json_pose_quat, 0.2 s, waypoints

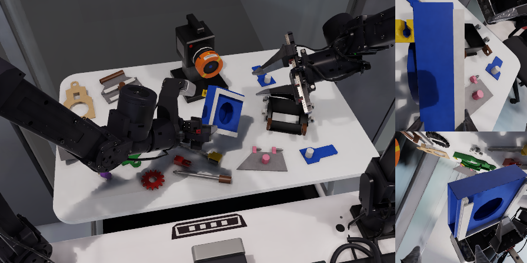R 288 -162 162, 16 93 -34, -90 0 -43, 40. L 229 -33 112, 37 -82 -44, -70 -56 45, 31. Camera -271 78 698, 64 -12 -76, -19 -98 0
{"right": {"position": [0.288, -0.162, 0.162], "rotation": [0.515, -0.658, 0.486, 0.258], "gripper": 0.040}, "left": {"position": [0.229, -0.033, 0.112], "rotation": [0.391, 0.809, -0.258, 0.356], "gripper": 0.031}}

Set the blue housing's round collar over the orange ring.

{"right": {"position": [0.287, -0.161, 0.165], "rotation": [0.520, -0.652, 0.484, 0.264], "gripper": 0.039}, "left": {"position": [0.227, -0.035, 0.121], "rotation": [0.417, 0.839, -0.094, 0.336], "gripper": 0.019}}
